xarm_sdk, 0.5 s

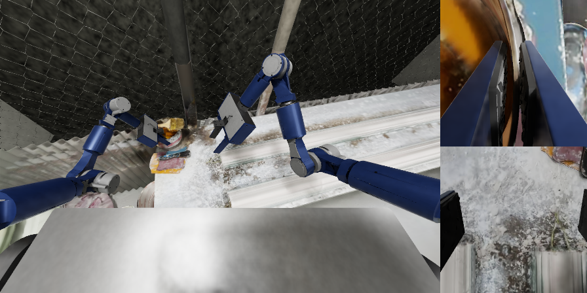R 444 18 291, -12 48 -87, 97 25 0, 66. L 607 304 80, 11 -44 -89, -96 -27 2, 6. Base. Camera 118 2 720, 58 0 -81, 0 -100 0
right.set_servo_cartesian([443.8, 18.3, 290.8, 179.9, -29.8, 104.4])
right.set_gripper_position(654)
left.set_servo_cartesian([607.4, 303.6, 79.7, 179.0, -27.1, -74.0])
left.set_gripper_position(59)
base.move(0.0, 0.0, 0.0)

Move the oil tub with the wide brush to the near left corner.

right.set_servo_cartesian([444.0, 18.0, 291.1, 179.9, -29.8, 104.4])
right.set_gripper_position(655)
left.set_servo_cartesian([572.2, 297.1, 116.3, 179.5, -27.0, -76.6])
left.set_gripper_position(0)
